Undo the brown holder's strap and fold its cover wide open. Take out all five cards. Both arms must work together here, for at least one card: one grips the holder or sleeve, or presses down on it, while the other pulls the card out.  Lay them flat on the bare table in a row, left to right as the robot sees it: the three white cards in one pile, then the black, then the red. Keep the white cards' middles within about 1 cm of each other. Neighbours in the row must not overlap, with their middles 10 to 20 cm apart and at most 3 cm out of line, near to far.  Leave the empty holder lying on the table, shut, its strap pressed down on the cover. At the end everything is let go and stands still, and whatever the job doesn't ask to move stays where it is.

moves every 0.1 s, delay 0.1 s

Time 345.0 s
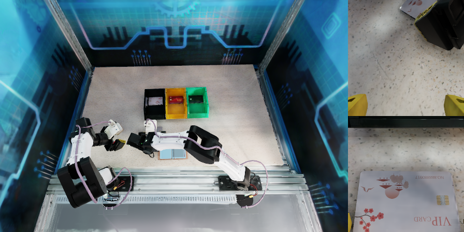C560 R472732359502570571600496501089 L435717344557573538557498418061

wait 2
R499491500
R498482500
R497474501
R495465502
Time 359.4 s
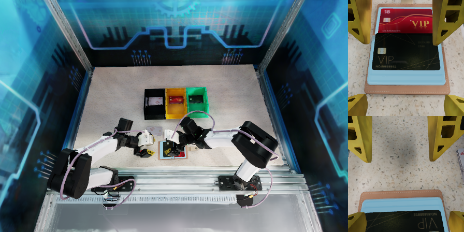C560 R490723335421561497498503600065 L476723333580560500502497400060

R521500498501500488500 L516495500499500496500
R517503499501500490500 L512499503499498496500
R515505500501500491500 L510502503499498496500
R512505501501500492500 L510506502499498496500
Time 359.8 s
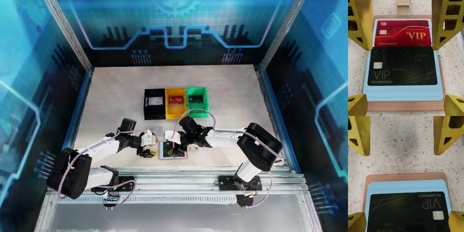C560 R493724333427568496498504600065 L480723332582557499501498400060

R510504502502500493500 L510507502499499496500
R510505502502500493500 L510506503500499496500
R509506502502500493500 L510504503500499496500
R508505501501500495500 L508502503501499497500
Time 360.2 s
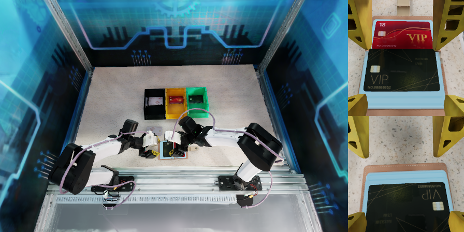C560 R495725334431572497498503600065 L483725332583555499501497400060

R507504501501500496500 L506500502
R507504501500500497500 L503500502
R506504500500500497500 L502501501
R506503500500500497500 L502502500
